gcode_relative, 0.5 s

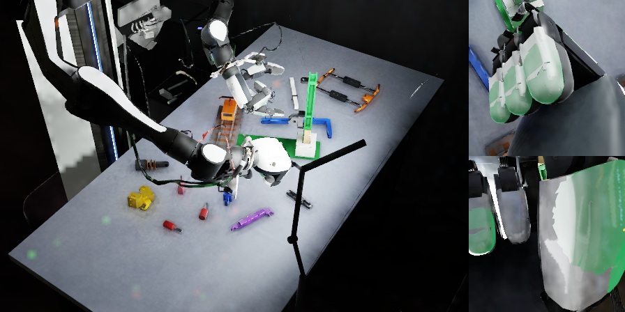R 519 -53 67, -51 48 -71, -65 -76 -5, 28, tips 34 99 73, 35 46 77, 22 75 8, 38 73 -4, 53 71 -16. L 439 184 130, 50 76 -42, 42 -63 -66, 95, tips 20 -133 80, 21 -12 85, 19 -74 16, 36 -73 4, 52 -73 -7. Camera 999 -866 1044, -40 59 -70, 83 56 0

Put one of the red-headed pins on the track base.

T1 G91 G1 X-26.1 Y-56.0 Z-2.2 A-3.7 B-6.9 C10.8 S34.1
T2 G91 G1 X-9.3 Y12.0 Z-0.1 A-9.4 B1.0 C8.9 S95.0
